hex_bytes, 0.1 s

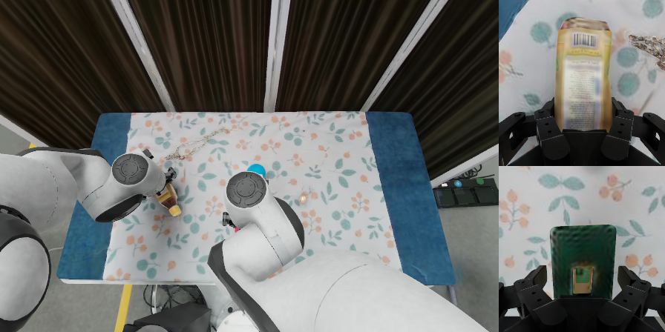R -17 762 140, 0 100 0, 100 0 -2, 85. L -315 833 279, -15 97 20, 78 -1 62, 57. Camera 864, -2 92 39, 100 3 0

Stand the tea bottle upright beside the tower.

8047FE7C180080080000081A80875A8037B77F7CC0
